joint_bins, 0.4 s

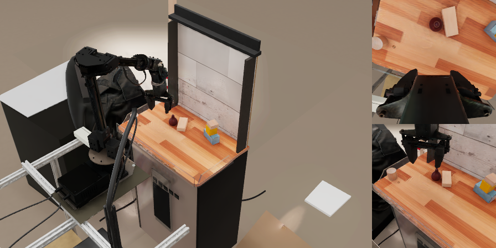R joints 13 -4 34 -1 59 -9, 249 43 128, 3 -4 -100, 36 -93 5, 51. Camera -494 -809 975, 55 54 -63, 70 -71 0

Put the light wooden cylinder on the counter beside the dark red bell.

150 138 129 130 114 94 229
